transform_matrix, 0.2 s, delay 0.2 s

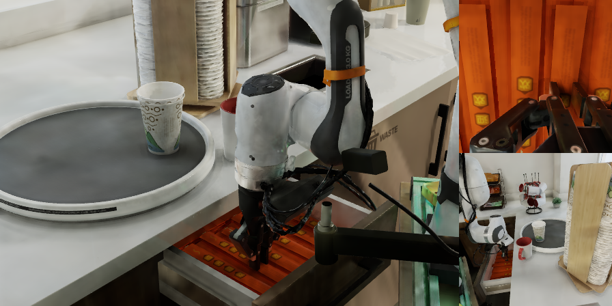R 352 56 -114, 0 0 -100, 50 87 0, 20. Camera 177 1014 613, 21 -86 -46, -97 -23 0
matrix: -0.866 0.500 0.004 0.352 0.500 0.866 0.002 0.056 -0.002 0.004 -1.000 -0.114; gripper: 0.020

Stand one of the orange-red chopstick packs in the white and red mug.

matrix: -0.889 0.407 -0.211 0.348 0.419 0.908 -0.010 0.050 0.187 -0.097 -0.978 -0.047; gripper: 0.000
